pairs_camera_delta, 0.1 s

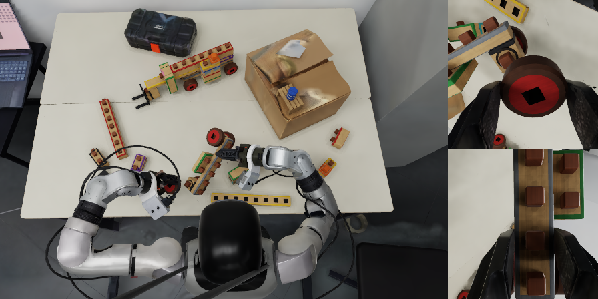R -5 14 895, -84 -4 55, -54 -14 -83, 31. L -150 101 891, 48 16 86, -79 50 35, 51. Camera 1034, -1 -32 -95

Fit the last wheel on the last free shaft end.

R: position x=+0 y=+0 z=+0 grip=-31 | L: position x=+14 y=-4 z=-2 rotation rx=+1.0 ry=+2.2 rz=+0.2 grip=-40
